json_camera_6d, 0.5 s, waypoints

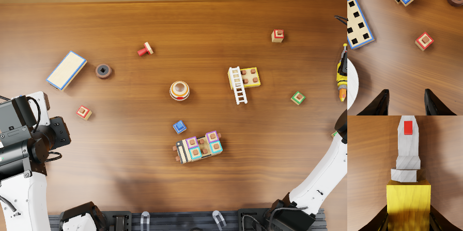R 566 -147 971, 6 5 100, 97 23 -7, 32. L -301 33 735, -14 -18 97, 96 -28 9, 34. Camera 903, 0 -31 -95
{"right": {"position": [0.566, -0.147, 0.971], "rotation": [0.228, -0.973, 0.041, 0.972, 0.225, -0.066], "gripper": 0.032}, "left": {"position": [-0.301, 0.033, 0.735], "rotation": [-0.258, -0.942, -0.214, 0.955, -0.282, 0.090], "gripper": 0.034}}

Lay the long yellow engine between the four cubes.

{"right": {"position": [0.541, -0.196, 0.890], "rotation": [0.123, -0.990, -0.063, 0.989, 0.128, -0.074], "gripper": 0.020}, "left": {"position": [-0.301, 0.033, 0.735], "rotation": [-0.258, -0.942, -0.214, 0.955, -0.282, 0.090], "gripper": 0.035}}
